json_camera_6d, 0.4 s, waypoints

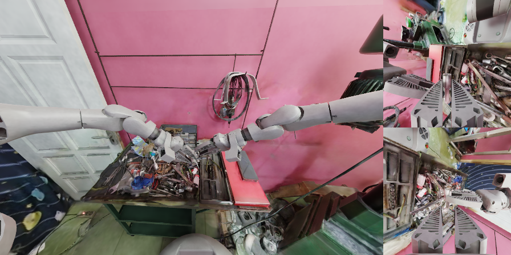R 42 131 583, -77 39 51, -64 -53 -55, 39. L 4 171 576, 66 57 49, -74 62 26, 25. Base. Camera 649, 0 -86 -50
{"right": {"position": [0.042, 0.131, 0.583], "rotation": [-0.050, 0.750, -0.660, -0.641, -0.531, -0.555], "gripper": 0.039}, "left": {"position": [0.004, 0.171, 0.576], "rotation": [0.160, 0.531, -0.832, -0.738, 0.625, 0.257], "gripper": 0.025}, "base": [0.000, 0.000, 0.000]}

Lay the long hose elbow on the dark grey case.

{"right": {"position": [0.005, 0.150, 0.612], "rotation": [-0.047, 0.756, -0.653, -0.642, -0.524, -0.560], "gripper": 0.030}, "left": {"position": [0.004, 0.171, 0.576], "rotation": [0.160, 0.531, -0.832, -0.738, 0.624, 0.257], "gripper": 0.012}, "base": [0.000, 0.000, 0.000]}
